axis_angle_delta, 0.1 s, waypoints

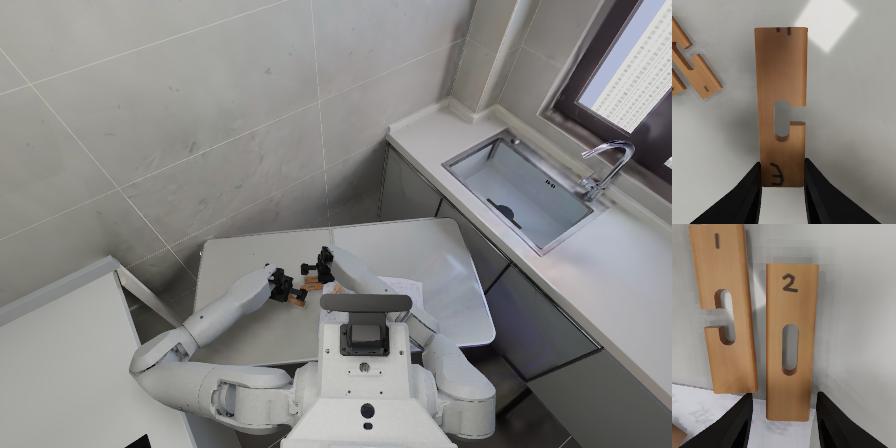R 553 140 17, -2 18 -98, 99 11 0, 41. L 432 282 109, 4 -5 -100, -94 32 -5, 27. Camera -110 38 1445, 55 3 -83, 2 -100 -2

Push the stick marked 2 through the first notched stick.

right position: -0.1 0.6 0.0; rotation: -0.89 0.22 -0.40 0.3; gripper: 4.2
left position: 0.0 0.0 0.0; rotation: -0.64 -0.11 0.76 0.6; gripper: 0.0
